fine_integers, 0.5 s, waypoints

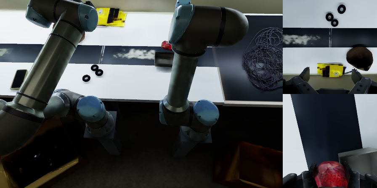R 530 -163 74, 0 1 -100, -98 20 0, 58. L 380 318 420, 48 1 -88, 1 100 2, 88. Camera -347 -1 976, 49 4 -87, 5 -100 -2
53036,-16264,7391,-19783,24314,29,5839,37961,31779,41951,156,26410,194,8760

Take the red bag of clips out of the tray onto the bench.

58530,-18944,6783,-18449,25443,44,1827,37962,31778,41956,156,26409,194,8760
